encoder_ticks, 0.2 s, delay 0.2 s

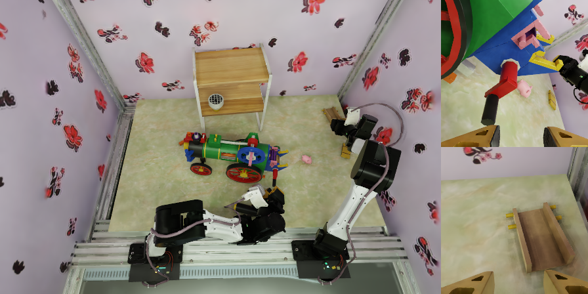R joints -27 125 76 20 -27 -11, 545 -496 79, 90 6 -43, 4 -100 -5, 31. L joints -86 112 57 33 -59 -70, 189 -136 134, 90 -39 -20, -10 -64 76, 30. Camera -129 44 961, 53 1 -85, -1 -100 -2
1745,3469,2915,2276,1739,1924,31,1072,3322,2699,2426,1376,1255,30

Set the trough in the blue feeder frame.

1741,3529,2906,2383,1712,1897,30,1072,3322,2699,2426,1376,1255,30
